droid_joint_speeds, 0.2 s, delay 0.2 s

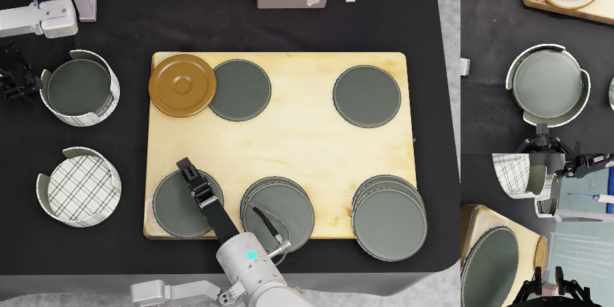R joints -10 59 -41 -120 -51 18 -5, 370 -121 77, 80 52 -31, 26 17 95, 19. L joints -72 29 83 -66 -16 45 -59, 512 128 44, 7 -25 -97, -96 -27 0, 0. Camera 157 -201 873, 29 3 -96, 3 -100 -2

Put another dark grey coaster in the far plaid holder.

[-0.55, 0.27, 0.11, -0.10, 0.22, 0.32, -0.59, 0.71, 0.00, 0.00, 0.00, 0.00, 0.00, 0.00, 0.00, 1.00]
